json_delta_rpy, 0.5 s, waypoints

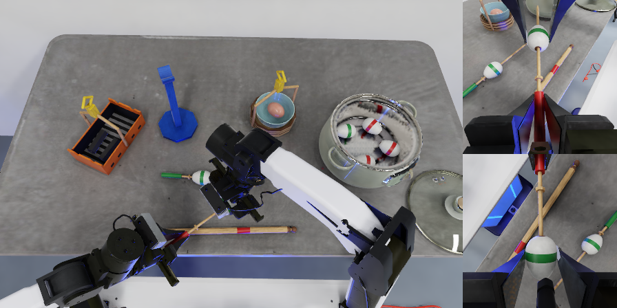R 226 -3 140, -15 22 -96, 82 58 1, 41. L 151 96 132, 47 -64 -61, -80 -60 0, 13. Camera -6 -1 852, 45 -1 -89, 1 -100 2

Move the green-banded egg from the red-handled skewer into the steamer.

{"right": {"position": {"x": 84.8, "y": -120.2, "z": 10.8}, "rotation": {"roll": 0.0, "pitch": 0.1, "yaw": 1.2}, "grip": 0.38}, "left": {"position": {"x": -0.5, "y": -0.7, "z": 0.6}, "rotation": {"roll": -0.2, "pitch": 0.1, "yaw": -0.2}, "grip": 0.00}}
